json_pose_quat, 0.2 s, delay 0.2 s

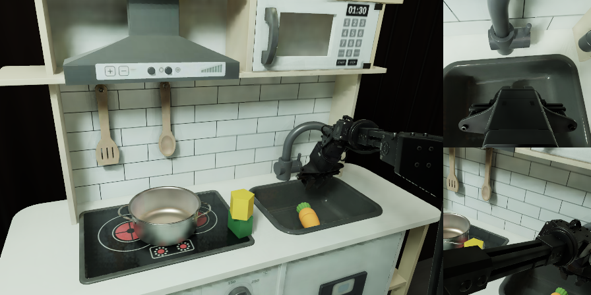R 379 -159 31, 47 -7 -88, -13 -99 1, 18. Camera -102 290 358, 84 -40 -38, -42 -91 4
{"arm": {"position": [0.379, -0.159, 0.031], "rotation": [0.022, 0.968, -0.063, 0.243], "gripper": 0.018}}

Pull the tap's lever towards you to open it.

{"arm": {"position": [0.392, -0.171, 0.054], "rotation": [0.024, 0.927, -0.053, 0.370], "gripper": 0.017}}
